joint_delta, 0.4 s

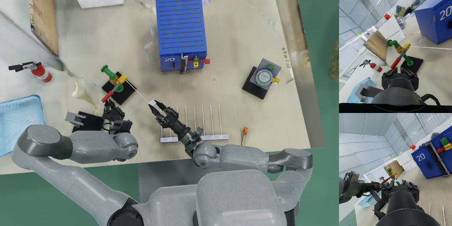R joints -39 55 -51 104 60 30 22, 431 132 143, 75 66 -2, 54 -64 -55, 37. L joints 138 42 -53 -122 -93 -8 -75, 469 326 120, 80 29 -53, -5 -84 -54, 14. Camera 109 85 1492, 20 -1 -98, -8 -100 0

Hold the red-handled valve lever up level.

R492490500511494504501493 L500500500500500500500499
